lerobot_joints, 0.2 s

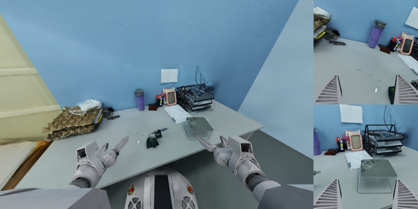R joints -144 5 9 -167 5 -24 6, 212 -272 189, 93 -3 -36, -3 -100 1, 119. L joints 142 -17 -9 -166 -16 31 -12, 209 253 171, 92 -1 -38, 12 -94 31, 119. Base. Camera -120 26 603, 86 0 -50, -1 -100 -1
{"right_j1.pos": -144.2, "right_j2.pos": 4.9, "right_j3.pos": 9.0, "right_j4.pos": -167.0, "right_j5.pos": 4.6, "right_j6.pos": -23.7, "right_j7.pos": 5.6, "right_grip.pos": 99, "left_j1.pos": 141.6, "left_j2.pos": -17.3, "left_j3.pos": -8.6, "left_j4.pos": -166.4, "left_j5.pos": -16.1, "left_j6.pos": 30.5, "left_j7.pos": -11.6, "left_grip.pos": 99, "forward.pos": 0.0, "left.pos": 0.0, "turn_left.pos": 0.0}

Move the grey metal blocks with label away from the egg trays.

{"right_j1.pos": -144.2, "right_j2.pos": 4.9, "right_j3.pos": 9.0, "right_j4.pos": -167.0, "right_j5.pos": 4.6, "right_j6.pos": -23.6, "right_j7.pos": 5.6, "right_grip.pos": 99, "left_j1.pos": 141.7, "left_j2.pos": -17.3, "left_j3.pos": -8.6, "left_j4.pos": -166.4, "left_j5.pos": -16.1, "left_j6.pos": 30.5, "left_j7.pos": -11.6, "left_grip.pos": 99, "forward.pos": 9.3, "left.pos": 2.9, "turn_left.pos": -0.6}
